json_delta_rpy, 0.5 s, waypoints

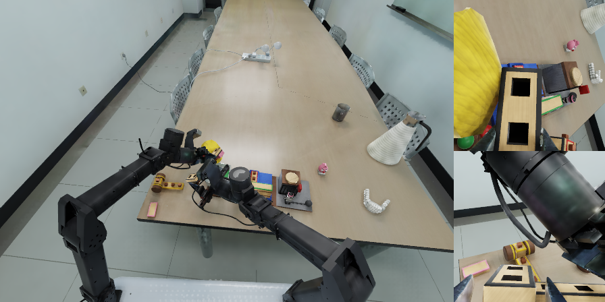R 328 31 244, 47 85 -22, 88 -47 4, 52. L 445 -6 222, 41 -76 -51, -37 -65 67, 31. Camera -64 -69 820, 67 0 -74, 2 -100 2

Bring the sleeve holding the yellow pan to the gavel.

{"right": {"position": {"x": 0.7, "y": 0.1, "z": 0.2}, "rotation": {"roll": 0.0, "pitch": 0.0, "yaw": -0.3}, "grip": 0.00}, "left": {"position": {"x": -0.1, "y": 0.0, "z": -0.2}, "grip": 0.00}}
